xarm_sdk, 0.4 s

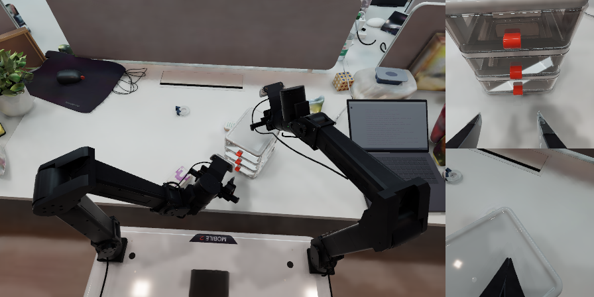R 388 -135 198, 69 31 -66, 41 -91 1, 0. L 227 -15 89, 75 -46 -47, -53 -85 -2, 48. Camera -164 -14 828, 55 1 -83, 5 -100 2
right.set_servo_cartesian([387.7, -135.5, 197.7, 179.4, -49.0, 24.7])
right.set_gripper_position(0)
left.set_servo_cartesian([226.8, -15.4, 89.2, -177.7, -61.8, -33.7])
left.set_gripper_position(463)

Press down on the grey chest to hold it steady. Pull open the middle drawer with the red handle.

right.set_servo_cartesian([387.7, -131.9, 200.6, 179.5, -49.0, 25.3])
left.set_servo_cartesian([229.6, -20.8, 97.9, -178.5, -63.7, -32.8])
left.set_gripper_position(468)
